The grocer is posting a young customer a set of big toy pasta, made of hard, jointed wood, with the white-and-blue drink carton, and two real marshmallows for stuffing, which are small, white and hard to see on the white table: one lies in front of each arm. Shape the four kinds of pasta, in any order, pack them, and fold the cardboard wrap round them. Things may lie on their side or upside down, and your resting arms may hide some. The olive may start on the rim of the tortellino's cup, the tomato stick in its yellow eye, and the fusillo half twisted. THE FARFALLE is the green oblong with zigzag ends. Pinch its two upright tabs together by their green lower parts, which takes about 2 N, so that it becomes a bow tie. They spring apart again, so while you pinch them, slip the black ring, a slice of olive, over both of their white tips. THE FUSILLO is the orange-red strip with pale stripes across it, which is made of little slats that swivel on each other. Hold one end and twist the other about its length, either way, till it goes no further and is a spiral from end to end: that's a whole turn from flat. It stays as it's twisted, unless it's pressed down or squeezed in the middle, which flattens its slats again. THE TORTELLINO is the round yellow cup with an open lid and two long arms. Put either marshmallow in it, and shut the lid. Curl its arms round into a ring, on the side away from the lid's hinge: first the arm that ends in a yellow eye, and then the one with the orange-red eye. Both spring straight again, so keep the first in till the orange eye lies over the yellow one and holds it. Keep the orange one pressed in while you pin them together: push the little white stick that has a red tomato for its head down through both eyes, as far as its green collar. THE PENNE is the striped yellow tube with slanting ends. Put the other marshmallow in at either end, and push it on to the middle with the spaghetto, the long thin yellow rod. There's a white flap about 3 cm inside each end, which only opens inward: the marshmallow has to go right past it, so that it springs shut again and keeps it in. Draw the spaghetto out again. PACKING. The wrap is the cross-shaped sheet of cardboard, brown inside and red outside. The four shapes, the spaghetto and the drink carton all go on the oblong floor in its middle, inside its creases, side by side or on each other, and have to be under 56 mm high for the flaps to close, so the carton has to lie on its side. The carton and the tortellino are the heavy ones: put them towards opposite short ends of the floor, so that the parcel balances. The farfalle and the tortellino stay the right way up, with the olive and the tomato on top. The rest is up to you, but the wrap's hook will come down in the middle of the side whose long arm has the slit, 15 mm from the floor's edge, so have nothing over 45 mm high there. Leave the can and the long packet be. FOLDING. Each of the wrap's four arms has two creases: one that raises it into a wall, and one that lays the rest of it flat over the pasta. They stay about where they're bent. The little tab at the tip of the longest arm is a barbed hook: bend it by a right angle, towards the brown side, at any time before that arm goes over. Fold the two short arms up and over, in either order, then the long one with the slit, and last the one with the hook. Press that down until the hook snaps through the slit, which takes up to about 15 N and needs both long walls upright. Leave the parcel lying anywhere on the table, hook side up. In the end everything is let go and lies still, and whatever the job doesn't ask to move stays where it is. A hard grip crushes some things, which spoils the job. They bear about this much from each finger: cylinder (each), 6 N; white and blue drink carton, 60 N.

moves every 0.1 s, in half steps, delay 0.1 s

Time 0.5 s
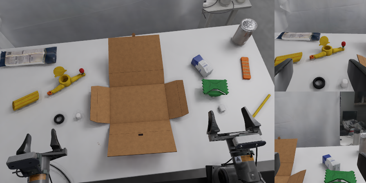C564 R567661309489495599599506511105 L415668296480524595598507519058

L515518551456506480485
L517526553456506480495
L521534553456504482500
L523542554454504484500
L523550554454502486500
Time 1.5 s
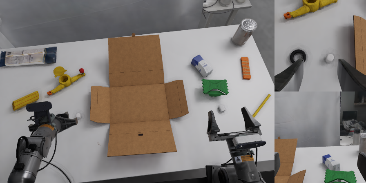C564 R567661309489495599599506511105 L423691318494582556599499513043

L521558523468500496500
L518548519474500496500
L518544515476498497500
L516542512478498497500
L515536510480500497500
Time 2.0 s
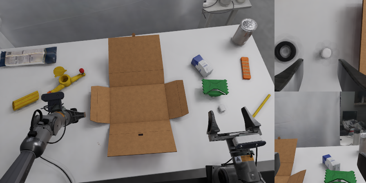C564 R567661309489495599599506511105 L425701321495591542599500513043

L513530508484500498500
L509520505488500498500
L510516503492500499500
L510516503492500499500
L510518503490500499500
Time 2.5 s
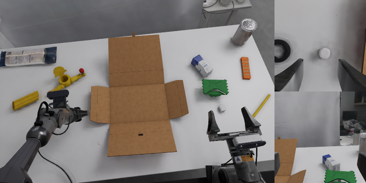C564 R567661309489495599599506511105 L427706322495594534599501513043

L510518503490498499500
L510518503490498499500
L510512501492498499500
L506508501
L506504499
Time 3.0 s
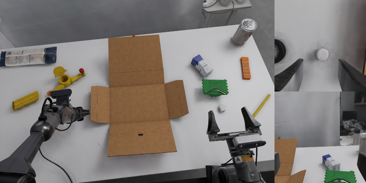C564 R567661309489495599599506511105 L427708323495595530599501513043

L504502499
L504502501
L504502501
L504502501
hold
hold
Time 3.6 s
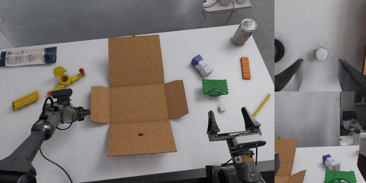C564 R567661309489495599599506511105 L428708323495596529599501513043

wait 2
L500512502
L501524506
L501532510
L500534512
L499532508
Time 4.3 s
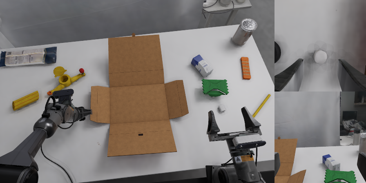C564 R567661309489495599599506511105 L428712324495596528599501514043

L499528506
L497524504
L498520502
L498520502
L498520502
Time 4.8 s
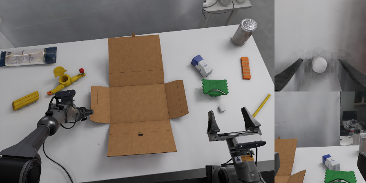C564 R567661309489495599599506511105 L428717325495596528599500514043

L498520502
L498514502
L498510500
L498506498
L498504498
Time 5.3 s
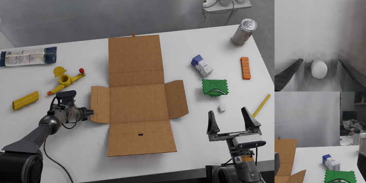C564 R567661309489495599599506511105 L428719326495596528599500515043

L498504498
L498504498
L498504498
hold
L498500500502502500495
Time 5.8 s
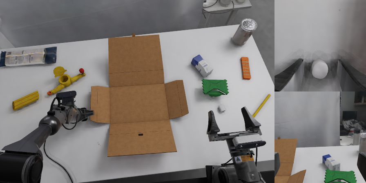C564 R567661309489495599599506511105 L428719326495596529599501514042

L500500500502502500495
L500500500500502500495
L500498500500500500495
L498498500500500500495
L500498500500500500495
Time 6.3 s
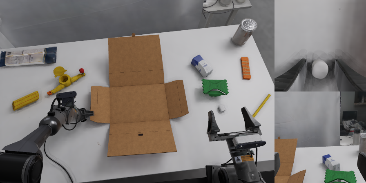C564 R567661309489495599599506511105 L428719326495596529599501513033

L500498500500500500495
L500498500500500500495
L500498500500500500495
L500498500500500500495
L500498500500500500495
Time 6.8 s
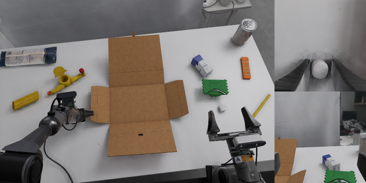C564 R567661309489495599599506511105 L428719326495596529599501513024

L500498500500500500495
L500498500500500500495
L500498500500500500495
L500500500500500500495
hold
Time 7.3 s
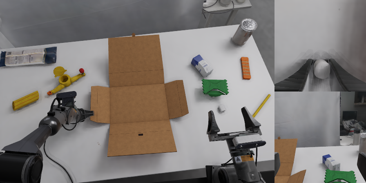C564 R567661309489495599599506511105 L428719326495595529599501513016

hold
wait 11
L500488500
L500478502
L491458519502494500500
L487442537506490501500
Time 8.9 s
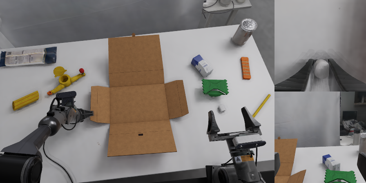C564 R567661309489495599599506511105 L428717326495596529599502513016

L476444555508482501500
L469452566508478501500
L465462566508478501500
L463472568506476503500
L460478571506474503500
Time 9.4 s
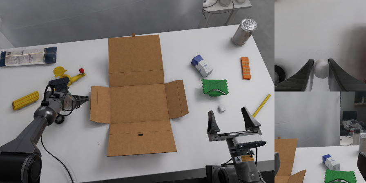C564 R567661309489495599599506511105 L423707339491594534597501525016

L460480571508474503500
L458484573508474503500
L457486575507474505500
L457488575507474505500
L460492569507476505500
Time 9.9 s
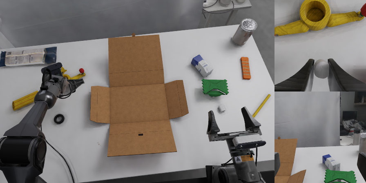C564 R567661309489495599599506511105 L415703354482591536591501542016

L464496560506478503500
L469500548506482503500
L473500539504486503500
L477500533504488503500
L483500524502490502500
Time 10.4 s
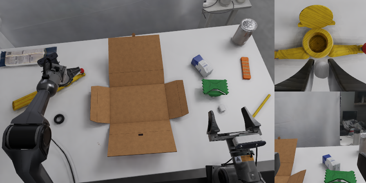C564 R567661309489495599599506511105 L410702364477590537586501552016

L483500520502492502500
L483500518502492502500
L483500518502492502500
L483500518504492503500
L483502518504492503500
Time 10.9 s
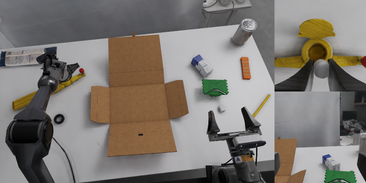C564 R567661309489495599599506511105 L409703368475589537583501555016

L486500516502494500500
L488500511
L491500507
L494502503
L495502503
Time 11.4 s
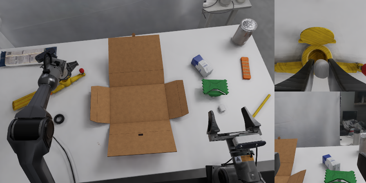C564 R567661309489495599599506511105 L407702369473589537582500557016

L495502503
L496502501
hold
hold
hold
hold
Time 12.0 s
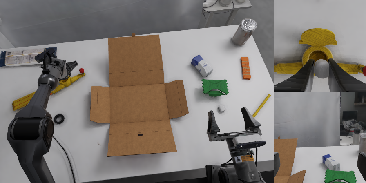C564 R567661309489495599599506511105 L407703369473589537582501558016

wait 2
L500506502
L497512504
L495524503
L493530505
L493532505
L496530501502500502500
L496526501
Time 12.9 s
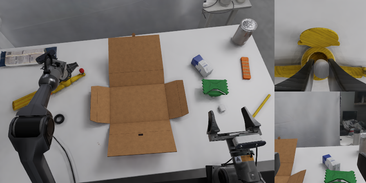C564 R567661309489495599599506511105 L406708370474589537581500558016

L498524502
L500522502
L500518500
L500516498
L502516498
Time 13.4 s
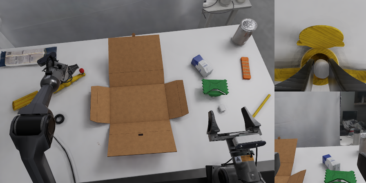C564 R567661309489495599599506511105 L405711370473589537581501558016

L502512500
L500510500
L502508500
L502506500
L502506500
L502504500
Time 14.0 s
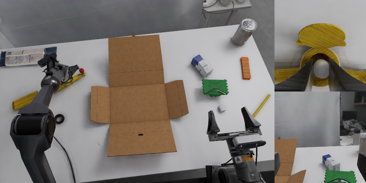C564 R567661309489495599599506511105 L405712370473589537581501558016

L502504498500502502540
L502504498500502500540
L502502498500502500540
L502502498498500500526
L502500500500500500514
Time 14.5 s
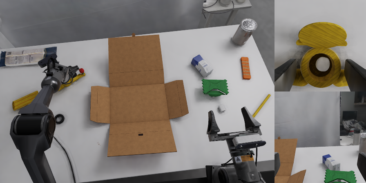C564 R567661309489495599599506511105 L405713370472589537582501558072

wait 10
L498502502
L497506504
L497512506
L497516508
L496514512
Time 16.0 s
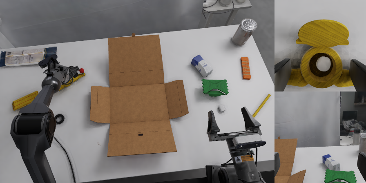C564 R567661309489495599599506511105 L405715370472589536581502558076

L496510514
L494508513
L494506513
L495504509
L493502507
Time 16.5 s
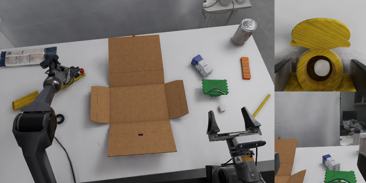C564 R567661309489495599599506511105 L405717371473589537582501558076

L493500505
L493500505
L495500503
L495500503
L495498503500500500460
L497498504500500500460
L498500502500500500460
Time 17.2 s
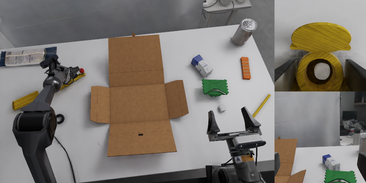C564 R567661309489495599599506511105 L404717372472589537581501558058

L500500500500500500460
L500500500500500500460
L500500500500500500460
hold
hold
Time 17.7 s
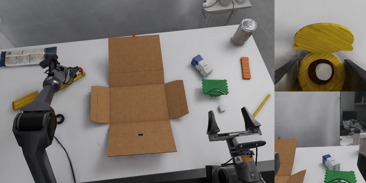C564 R567661309489495599599506511105 L404717372472589537581501558058

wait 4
L500486500
L500472500
L510446497500502500490
L519422495
L547418492504508499490
L570424489506512499490
L578442490504514499490
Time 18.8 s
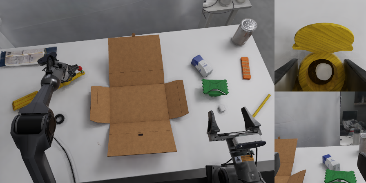C564 R567661309489495599599506511105 L410707370473589537583502555058

L583460483502516498490
L584472475500516498490
L586474473502514498490
L588474476502514498490
L592472476504514499490
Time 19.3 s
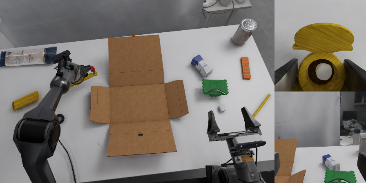C564 R567661309489495599599506511105 L425705367478589539589501546058

L588472476504516501490
L584476475504516501490
L584478475502514500490
L584480475502514500490
L584482475502514500490
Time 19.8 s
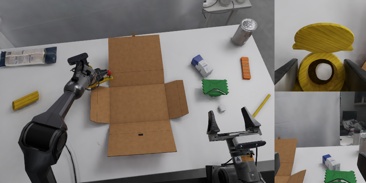C564 R567661309489495599599506511105 L445703362484589542594501535058

L586486475504516501490
L584488475504514501490
L584490475504514501490
L584492475504514501490
L582494475502514500490
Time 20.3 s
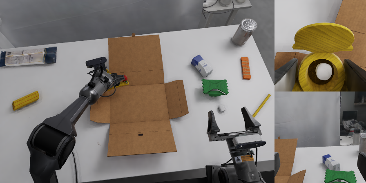C564 R567661309489495599599506511105 L463704358488589544597501524058

L582500475502516500490
L584504477502516500490
L583502481504514501490
L581500485504514499490
L570498487504512499490
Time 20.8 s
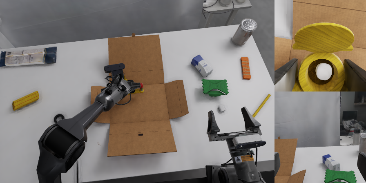C564 R567661309489495599599506511105 L478707353492589544599501514058

L558496490504510499490
L547494492504508499490
L541490494504506499490
L529488496
L525486497
